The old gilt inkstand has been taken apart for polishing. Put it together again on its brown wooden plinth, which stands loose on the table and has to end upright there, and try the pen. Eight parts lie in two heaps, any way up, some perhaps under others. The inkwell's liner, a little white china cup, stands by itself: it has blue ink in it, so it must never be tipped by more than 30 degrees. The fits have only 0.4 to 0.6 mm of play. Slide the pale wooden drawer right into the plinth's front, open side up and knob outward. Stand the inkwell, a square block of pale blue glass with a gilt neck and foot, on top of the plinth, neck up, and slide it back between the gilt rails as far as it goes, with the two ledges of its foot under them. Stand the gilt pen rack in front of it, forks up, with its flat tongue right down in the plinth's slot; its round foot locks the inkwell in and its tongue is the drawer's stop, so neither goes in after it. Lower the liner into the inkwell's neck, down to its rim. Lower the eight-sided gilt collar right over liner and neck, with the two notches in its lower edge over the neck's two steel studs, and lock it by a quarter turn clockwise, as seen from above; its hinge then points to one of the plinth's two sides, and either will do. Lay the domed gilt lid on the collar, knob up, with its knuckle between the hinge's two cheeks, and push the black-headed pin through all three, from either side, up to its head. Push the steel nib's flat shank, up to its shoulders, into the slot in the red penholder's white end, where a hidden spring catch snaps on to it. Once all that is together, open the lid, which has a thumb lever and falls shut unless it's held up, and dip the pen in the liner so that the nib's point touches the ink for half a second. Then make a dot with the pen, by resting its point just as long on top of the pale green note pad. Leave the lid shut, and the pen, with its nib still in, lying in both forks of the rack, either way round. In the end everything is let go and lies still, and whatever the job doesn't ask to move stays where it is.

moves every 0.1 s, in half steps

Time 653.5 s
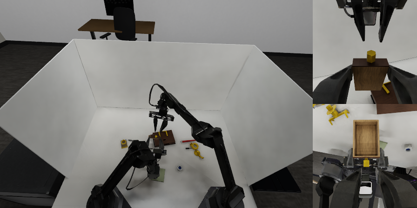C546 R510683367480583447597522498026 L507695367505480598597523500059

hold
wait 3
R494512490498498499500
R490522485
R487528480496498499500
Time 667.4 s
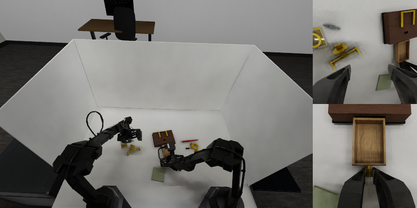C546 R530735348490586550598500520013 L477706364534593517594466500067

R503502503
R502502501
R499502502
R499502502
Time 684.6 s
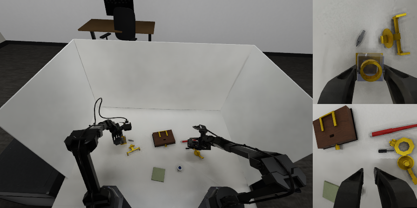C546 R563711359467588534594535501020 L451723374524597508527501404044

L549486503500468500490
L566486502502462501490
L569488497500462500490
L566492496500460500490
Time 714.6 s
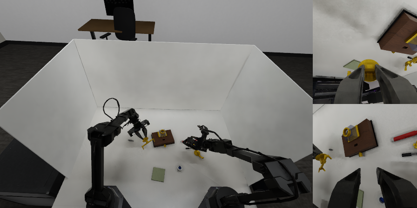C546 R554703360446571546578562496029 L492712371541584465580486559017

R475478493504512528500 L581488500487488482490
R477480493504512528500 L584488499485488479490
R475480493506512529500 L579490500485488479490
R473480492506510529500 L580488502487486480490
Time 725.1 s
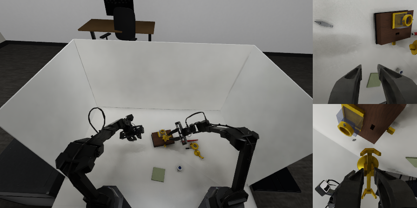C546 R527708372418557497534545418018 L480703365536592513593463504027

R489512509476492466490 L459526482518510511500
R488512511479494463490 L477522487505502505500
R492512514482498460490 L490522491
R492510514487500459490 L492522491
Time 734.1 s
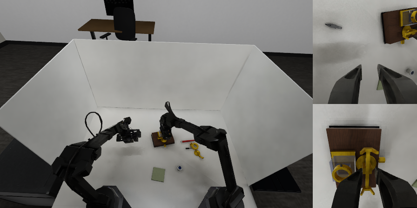C546 R524720380502600496523496403023 L476706363534593517594466500027

R510422480505496504500
R524448451505492504500
R523472448503492503500
R525488441501490502500
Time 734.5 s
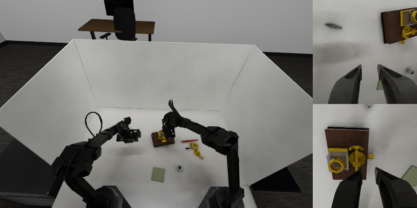C546 R528713374501600497526497404023 L476706363534593517594466500027

R530498432502488501500
R531500428502488501500
R532504424502488501500
R535508421502488501500
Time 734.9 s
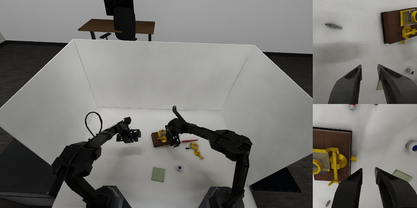C546 R533713362500600498532498405023 L476706363534593517594466500027

R535508427502488501500
R536508425502488501500
R539510422502488501500
R538510424500488500500
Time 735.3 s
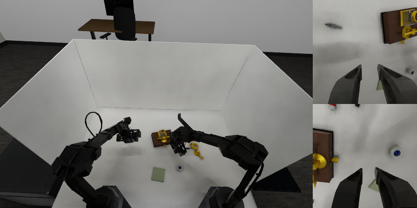C546 R540714349499600499538500408023 L476706363534593517594466500027

R536512425501488498526
R535512427501490498526
R534514433501490498515
R528512446500492500500
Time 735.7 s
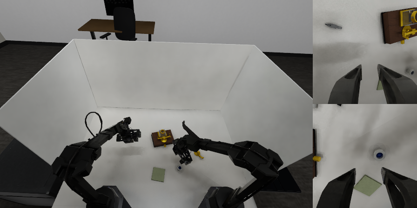C546 R545715339499600501543501410048 L476706363534593517594466500027

R519520462500494500500
R514528473
R512532479
R510530480
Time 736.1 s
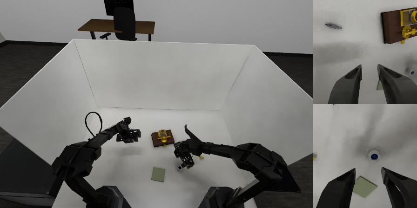C546 R546718336498600502545503411048 L476706363534593517594466500027

R510530480495498496500
R510530480495496495500
R512530480495498495500
R512530480
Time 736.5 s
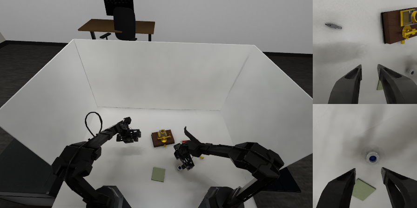C546 R546721335498600502546502411048 L476706363534593517594466500027

R511526482
R509520484
R511516484
R508514486
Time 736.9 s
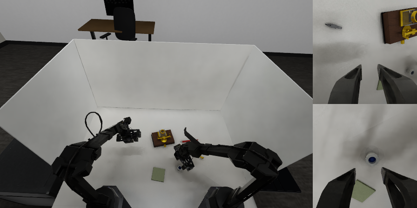C546 R547722334499600502546502411048 L476706363534593517594466500027

R508514486
R508514486
R507510490
R504506495
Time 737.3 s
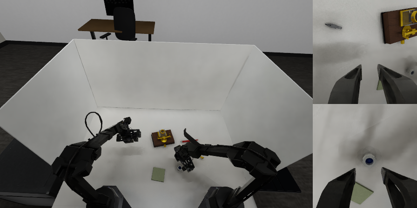C546 R548723333500600500546500411048 L476706363534593517594466500027

R503504497
hold
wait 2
R500514500501498502500
R502526499
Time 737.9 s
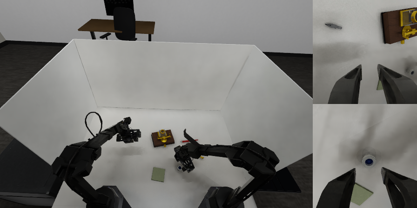C546 R548725332500600500546501411048 L476706363534593517594466500027

R502530501
R502524501
R502520501
R504516501
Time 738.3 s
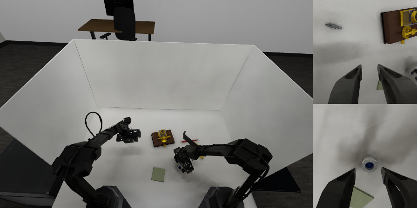C546 R547729332499600501547501412048 L476706363534593517594466500027

R504516501
R502516501
R501516502
R504514501
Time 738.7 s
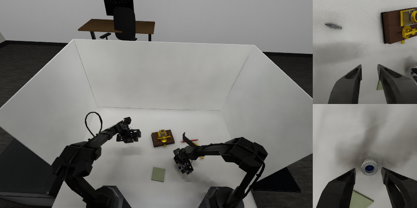C546 R547732332499600501547501412048 L476706363534593517594466500027

R503508503
R504502501
hold
hold
hold
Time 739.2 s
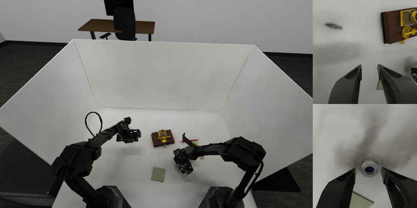C546 R548733332499600501547501412048 L476706363534593517594466500027

hold
hold
hold
hold
R499500502500500500471
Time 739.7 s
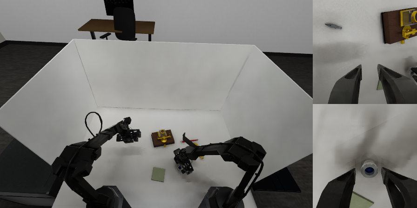C546 R548733332499600501547501412043 L476706363534593517594466500027

R499500502500500500471
R500500500500500500483
R498500499500500500488
R498500501500500500488
R500500500500500500488
R498476499
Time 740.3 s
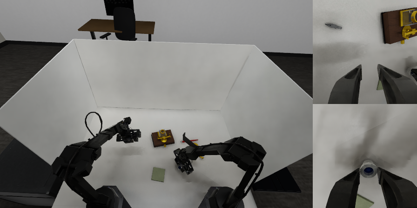C546 R548732332499600500547501412033 L476706363534593517594466500027

R498452499
R498430501
R495422505
R490446506
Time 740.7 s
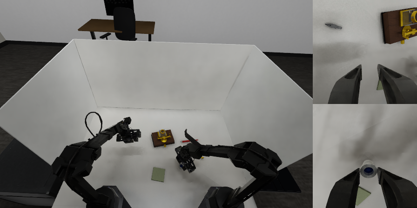C546 R549723332500600500547499411033 L476706363534593517594466500027

R490472506
R490488506
R490492507
R490492506
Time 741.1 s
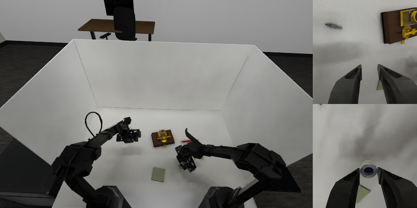C546 R549721332500600500546499411033 L476706363534593517594466500027

R490492506
R493494504
R495496503
hold
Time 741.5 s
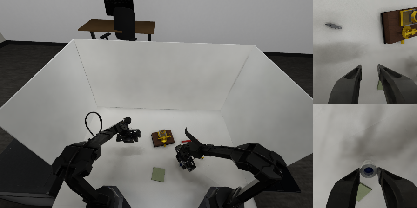C546 R548720332500600500547501412033 L476706363534593517594466500027

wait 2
R488494528500492500490
R475488553500486500490
R473490565498486499490
R476490570498488499490
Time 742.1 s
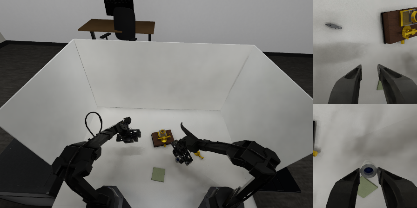C546 R543717341499600501555502417033 L476706363534593517594466500027

R475490574499486498490
R473490571499486498490
R474490570499486498490
R473488573500486500490
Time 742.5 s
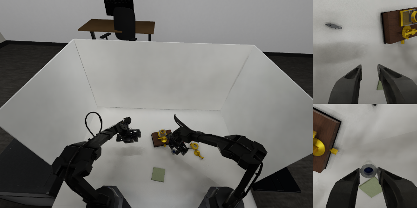C546 R537715353499600501564501423033 L476706363534593517594466500027

R475488574500486500490
R474488576500486500490
R472486577500486500490
R473486573500486500490
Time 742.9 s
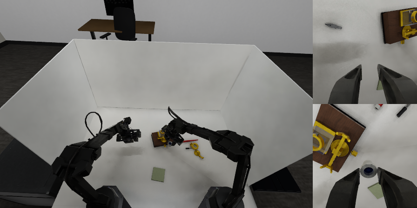C546 R532712365499600501572501431033 L476706363534593517594466500027

R473486573498486499490
R472484577500486500490
R475484574500488500490
R475484572500488500490
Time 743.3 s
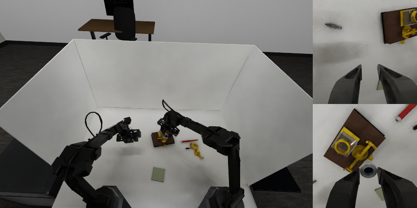C546 R526710378499600500579500438033 L476706363534593517594466500027

R480486565500488500490
R482486557502490501490
R487488546502494501490
R491488539502496501490
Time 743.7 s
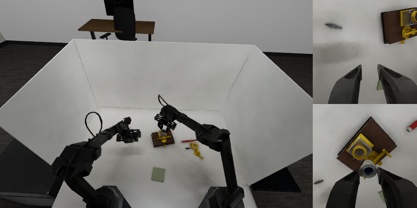C546 R522708386499600500583500444033 L476706363534593517594466500027

R496492528
R500498523501498502490
R500504521
R500508521
